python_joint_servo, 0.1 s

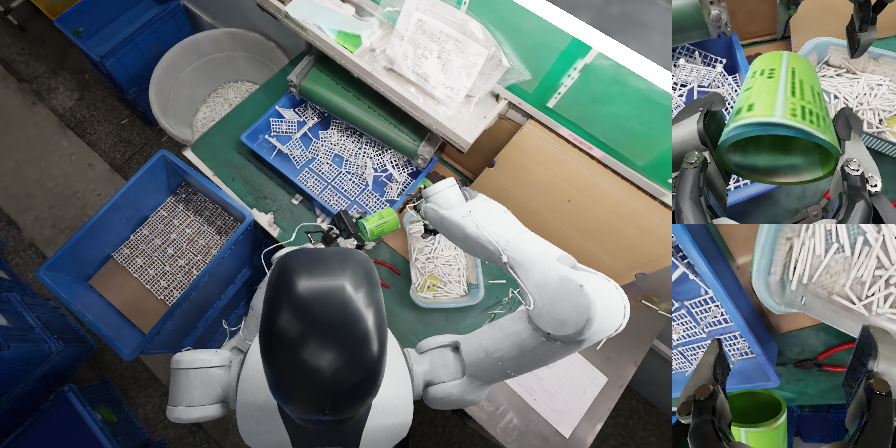R joints -101 62 99 -118 145 41 -11, 388 -278 153, 22 -3 -98, -90 -40 -19, 87. L joints 80 -89 -56 -121 73 -23 -41, 358 -130 179, 46 -88 -15, -89 -46 0, 69. Camera 69 -35 1124, 31 0 -95, -4 -100 -2
right.servo_j([-1.766, 1.080, 1.736, -2.056, 2.526, 0.716, -0.183])
right.gripper.move(0.087)
left.servo_j([1.397, -1.546, -0.969, -2.112, 1.274, -0.402, -0.715])
left.gripper.move(0.069)

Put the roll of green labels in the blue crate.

right.servo_j([-1.769, 1.047, 1.781, -2.064, 2.338, 0.795, -0.070])
right.gripper.move(0.083)
left.servo_j([1.412, -1.471, -1.128, -2.226, 1.150, -0.401, -0.841])
left.gripper.move(0.050)
